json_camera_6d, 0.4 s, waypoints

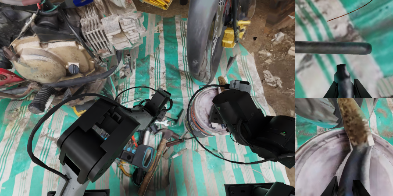R 254 22 503, 15 -32 94, 98 14 -11, 17. L 53 47 732, 26 -9 96, 85 49 -18, 18. Camera 715, 1 -39 -92
{"right": {"position": [0.254, 0.022, 0.503], "rotation": [0.093, -0.938, -0.334, 0.985, 0.136, -0.107], "gripper": 0.017}, "left": {"position": [0.053, 0.047, 0.732], "rotation": [0.454, -0.868, -0.200, 0.853, 0.489, -0.184], "gripper": 0.018}}

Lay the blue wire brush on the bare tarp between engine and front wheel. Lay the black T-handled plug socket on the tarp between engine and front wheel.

{"right": {"position": [0.202, 0.022, 0.471], "rotation": [0.140, -0.915, -0.378, 0.973, 0.198, -0.120], "gripper": 0.000}, "left": {"position": [0.044, -0.017, 0.711], "rotation": [0.337, -0.906, -0.258, 0.920, 0.375, -0.117], "gripper": 0.001}}
